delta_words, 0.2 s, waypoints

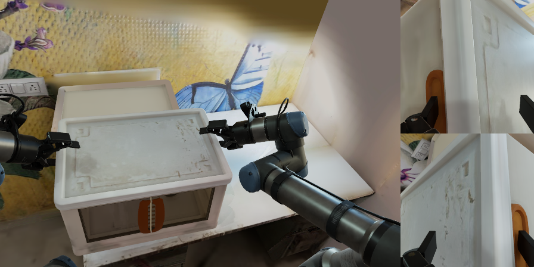R 95 655 717, -80 53 28, 59 78 21, 88. L -313 657 601, 58 62 53, 66 -74 14, 88. Camera 1043, 7 66 75, 99 -11 0

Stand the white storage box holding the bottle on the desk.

R left 3 down 9 near 3 ccw 1 tipleft 1 L right 3 down 11 away 1 tipaway 0
